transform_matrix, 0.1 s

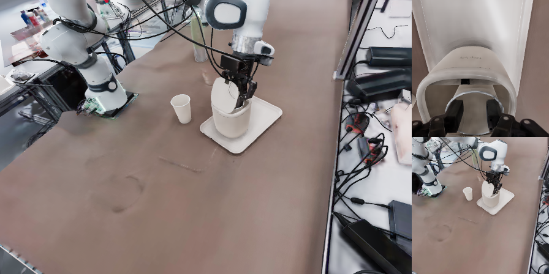R 621 30 133, -11 -31 -94, 93 -36 1, 32. Camera 841 -536 651, -36 56 -75, 90 41 -12
matrix: 0.340 0.934 -0.110 0.621 0.881 -0.357 -0.310 0.030 -0.329 0.009 -0.944 0.133; gripper: 0.032

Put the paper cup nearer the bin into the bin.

matrix: 0.359 0.927 -0.108 0.614 0.886 -0.375 -0.272 0.036 -0.293 0.002 -0.956 0.119
